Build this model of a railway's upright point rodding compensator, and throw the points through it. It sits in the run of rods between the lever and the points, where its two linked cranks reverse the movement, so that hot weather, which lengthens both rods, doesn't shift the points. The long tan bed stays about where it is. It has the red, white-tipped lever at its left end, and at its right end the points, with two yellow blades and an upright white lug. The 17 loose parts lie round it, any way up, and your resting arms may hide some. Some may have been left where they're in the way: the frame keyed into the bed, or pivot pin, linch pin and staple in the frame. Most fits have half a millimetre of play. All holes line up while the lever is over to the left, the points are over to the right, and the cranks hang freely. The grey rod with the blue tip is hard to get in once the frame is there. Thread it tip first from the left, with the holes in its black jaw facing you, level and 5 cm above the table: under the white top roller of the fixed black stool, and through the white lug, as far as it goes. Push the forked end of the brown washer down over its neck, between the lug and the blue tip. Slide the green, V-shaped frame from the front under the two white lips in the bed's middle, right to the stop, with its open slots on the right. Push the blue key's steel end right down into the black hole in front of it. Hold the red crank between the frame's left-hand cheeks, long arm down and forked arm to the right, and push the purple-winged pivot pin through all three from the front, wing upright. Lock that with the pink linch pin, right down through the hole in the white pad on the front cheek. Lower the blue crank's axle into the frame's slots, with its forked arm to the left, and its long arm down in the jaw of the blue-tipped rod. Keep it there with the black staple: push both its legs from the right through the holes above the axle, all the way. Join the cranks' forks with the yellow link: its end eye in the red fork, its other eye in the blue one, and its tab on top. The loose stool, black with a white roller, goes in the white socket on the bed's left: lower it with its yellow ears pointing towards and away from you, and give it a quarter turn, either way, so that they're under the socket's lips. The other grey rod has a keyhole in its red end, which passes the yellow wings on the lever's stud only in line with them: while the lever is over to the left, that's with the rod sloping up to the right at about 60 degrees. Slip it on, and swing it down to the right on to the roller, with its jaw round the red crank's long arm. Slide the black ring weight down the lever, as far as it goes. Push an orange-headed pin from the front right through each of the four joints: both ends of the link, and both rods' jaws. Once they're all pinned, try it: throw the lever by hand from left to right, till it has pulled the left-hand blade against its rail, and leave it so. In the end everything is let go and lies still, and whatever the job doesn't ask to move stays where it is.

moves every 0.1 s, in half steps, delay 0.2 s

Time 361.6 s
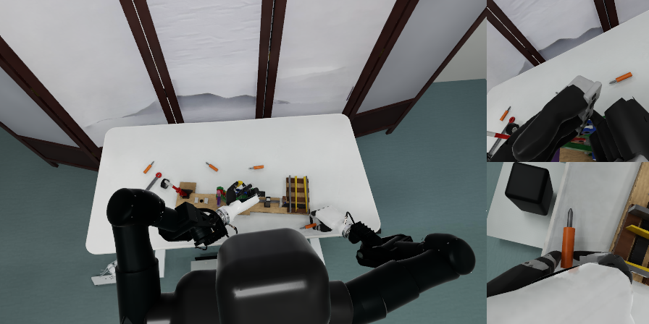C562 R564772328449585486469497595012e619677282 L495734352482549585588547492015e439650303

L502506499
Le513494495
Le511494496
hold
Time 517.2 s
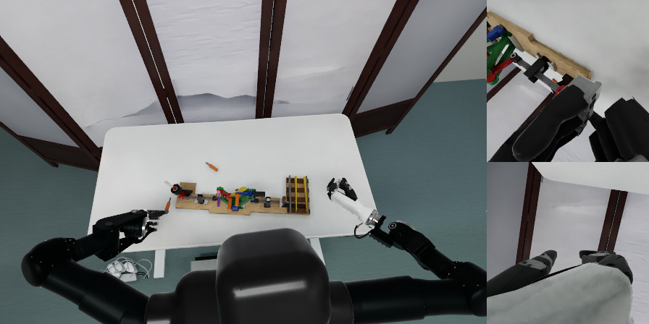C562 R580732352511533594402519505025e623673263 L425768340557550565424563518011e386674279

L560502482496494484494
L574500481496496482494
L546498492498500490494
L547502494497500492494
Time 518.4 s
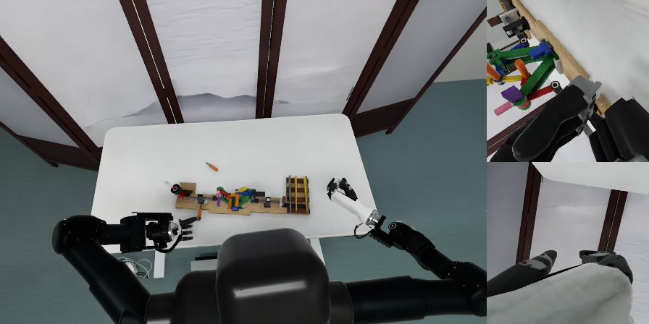C562 R580732352511533594402519505025e623673263 L455771335561541568440580506011e397675295

L536508504499498496494
L536508504497500497494e538496529
L527508503497500497494e540486528
L525498510
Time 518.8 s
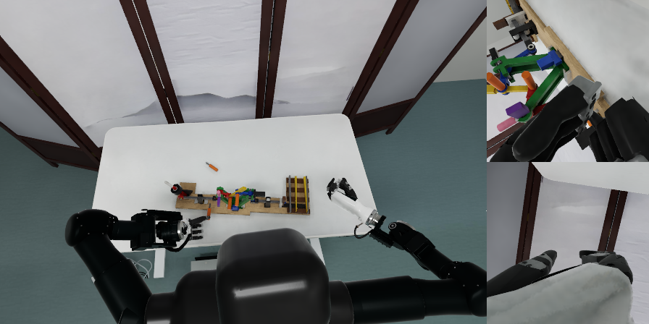C562 R580732352511533594402519505025e623673263 L463772336562539568443582504011e402677299

L520500508501500497494
L517502505
L516504503e534484517
L515504501e541480519
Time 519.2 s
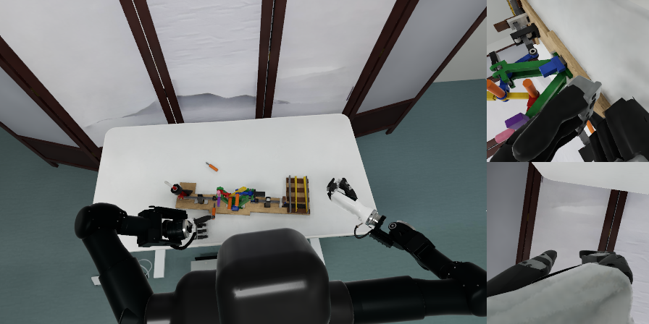C562 R580732352511533594402519505025e623673263 L467773337563538568445583504011e408676303

L520498508501502497494
L512500504
Le510494505
Le510494503
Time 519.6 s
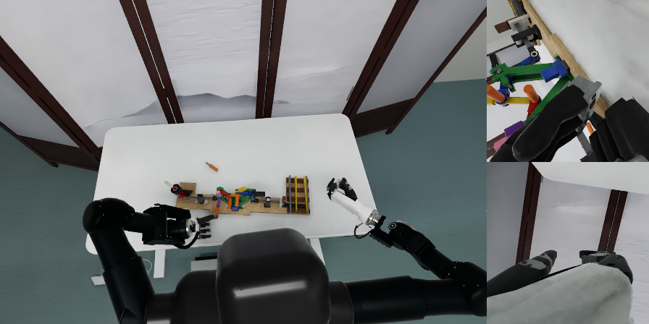C562 R580732352511533594402519505025e623673263 L470773338563537568446584504011e413674306

hold
hold
hold
L499498504
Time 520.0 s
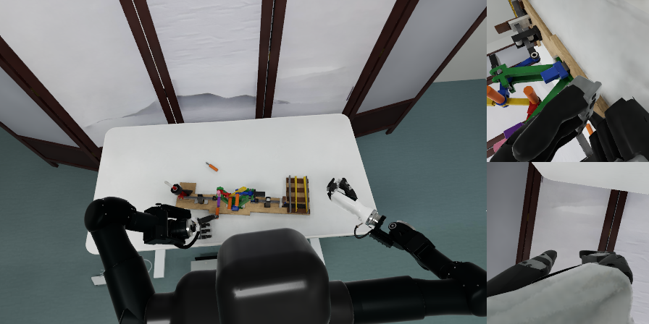C562 R580732352511533594402519505025e623673263 L470773338563537568446584504011e414673306

L498498507
L498498507
Le515490505
Le515490505
hold
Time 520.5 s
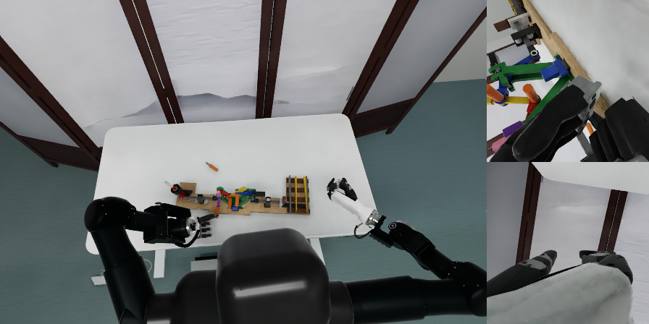C562 R580732352511533594402519505025e623673263 L470773339563538568446584503011e414673306

hold
hold
L499502504
L501502508
L501500508
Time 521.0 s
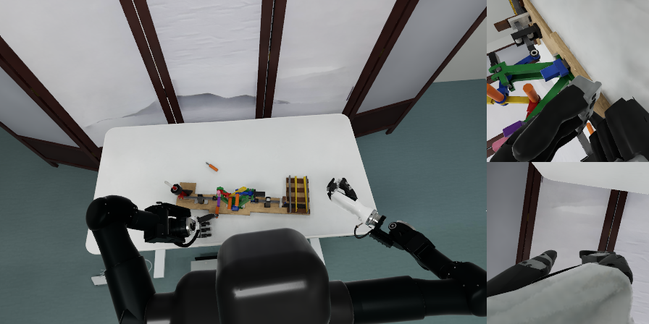C562 R580732352511533594402519505025e623673263 L470773339563537568446584503011e415672307

L501500508502500499494e524486508
L502500506e524486506
L503498503
hold
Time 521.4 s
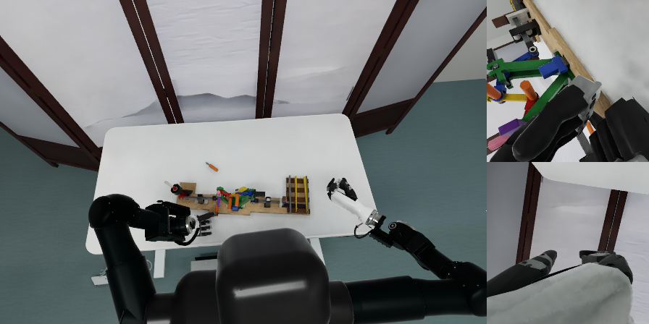C562 R580732352511533594402519505025e623673263 L470773341563537569446584504011e417671307

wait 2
L499500504
L501500508
L502500510
L502500510
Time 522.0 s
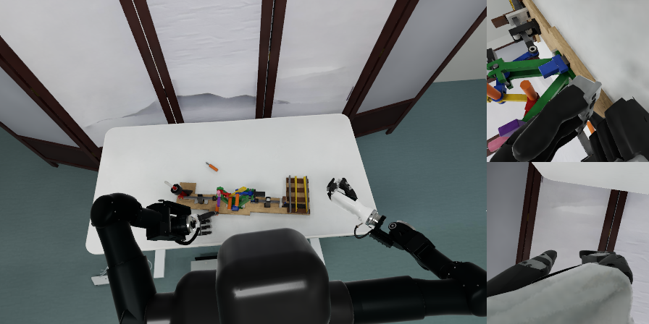C562 R580732352511533594402519505025e623673263 L470773342563537569446584504011e419670308

L500500506e516492503
Le514492503
hold
hold
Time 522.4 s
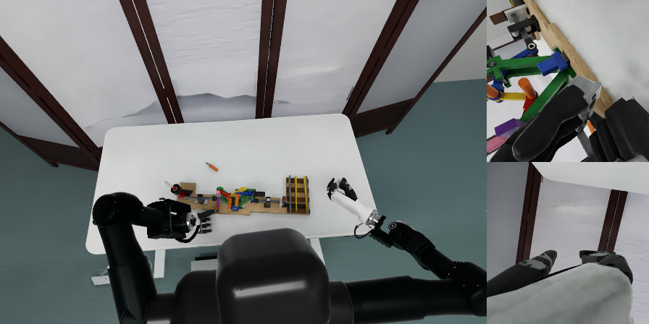C562 R580732352511533594402519505025e623673263 L470773343563536569447584504011e420669308

hold
L502500506
L502500510
L500500506
hold
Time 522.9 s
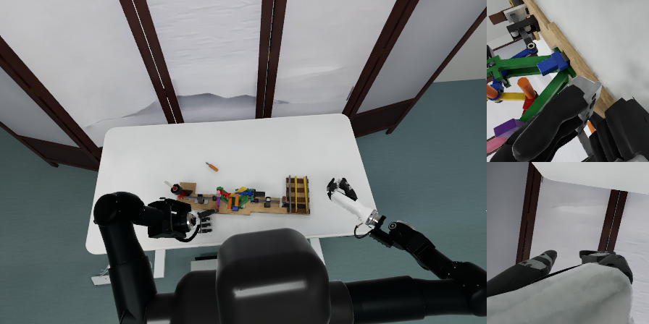C562 R580732352511533594402519505025e623673263 L470773344563537569446584504011e421669308

hold
hold
L502500506
L502500512
L502500510
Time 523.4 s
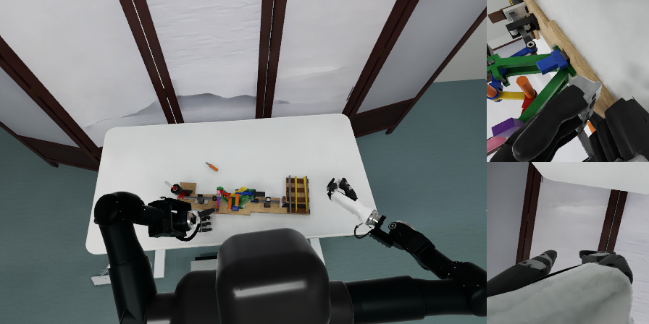C562 R580732352511533594402519505025e623673263 L470773345563537569446584504011e421669308

hold
hold
hold
hold
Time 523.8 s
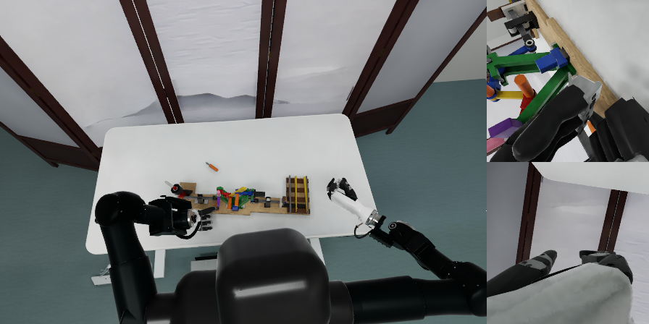C562 R580732352511533594402519505025e623673263 L470773346563537569446584504011e421669308

L500498500500500500521
L500498500500500500521
L501500502500500500510
L500500500500500500505
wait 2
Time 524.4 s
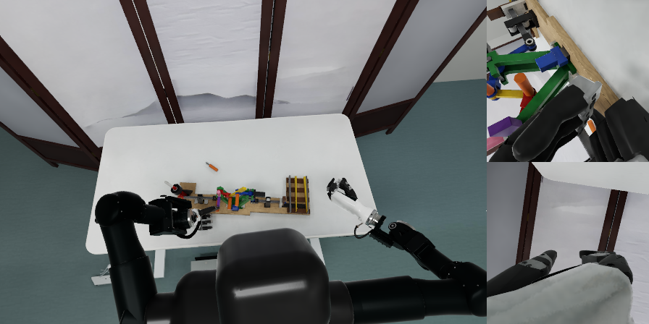C562 R580732352511533594402519505025e623673263 L470773346563537569446584504020e422669308

hold
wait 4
L494492500
L485484501
L471470502
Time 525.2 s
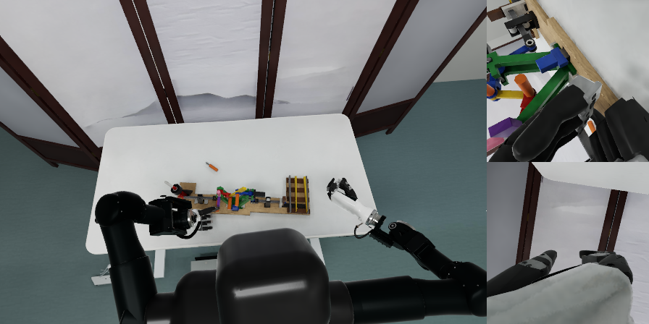C562 R580732352511533594402519505025e623673263 L470773346563537568446584504021e421668308

L463458503
L468456505505510507505
L479460506510522516505
L486468509513528519500
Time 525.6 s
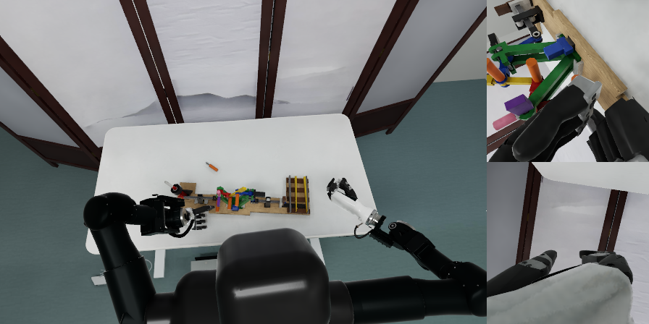C562 R580732352511533594402519505025e623673263 L465767345564538567445584505021e418663305

L490474512511530519500
L492480514511532519500
L494482519514532520500
L492486520512530521500
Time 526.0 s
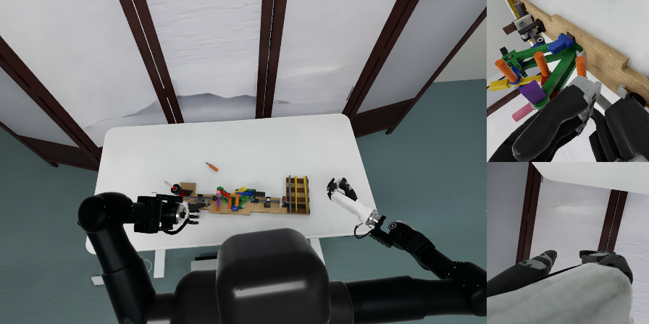C562 R580732352511533594402519505025e623673263 L462761347572542556438575524023e420656303

L495486521511530519500
L494488524511532519500
L494490524512532521500
L494492525512530521500
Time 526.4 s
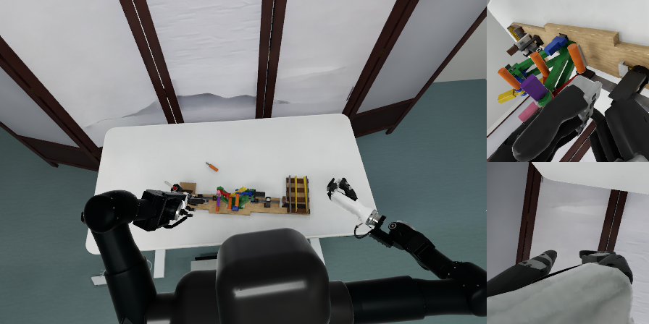C562 R580732352511533594402519505025e623673263 L461758351577548543436563544023e425652302

L497492527511532519500
L497494527511532519500
L495496527512530521500
L496498529512530521500
